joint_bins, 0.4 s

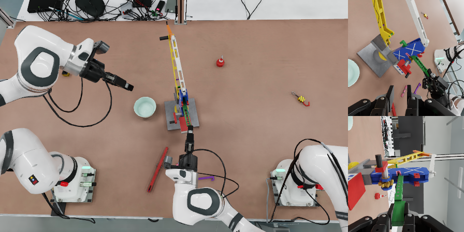R joints -5 -77 105 -128 -13 125 25, 155 -35 231, 100 -8 -1, 1 -2 100, 20. L joints -49 -43 16 -156 -41 129 20, 274 206 372, -8 -73 -68, -49 -57 66, 24. Camera -124 9 1060, 38 3 -93, 2 -100 -3

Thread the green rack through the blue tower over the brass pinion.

124 127 128 128 127 133 128 1 128 128 128 128 128 128 128 71
